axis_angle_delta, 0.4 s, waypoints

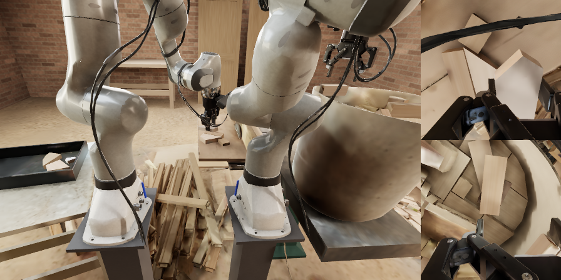R 153 -505 470, -1 3 -100, 81 59 1, 78. L 404 -93 180, 15 -5 -99, -80 58 -15, 51. Camera -534 -7 599, 88 -8 -46, -7 -100 4

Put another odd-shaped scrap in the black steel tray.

right position: 3.4 3.7 3.7; rotation: -0.04 0.01 1.00 8.8; gripper: 8.8
left position: -1.4 6.4 5.1; rotation: 0.42 0.11 -0.90 10.1; gripper: 1.1
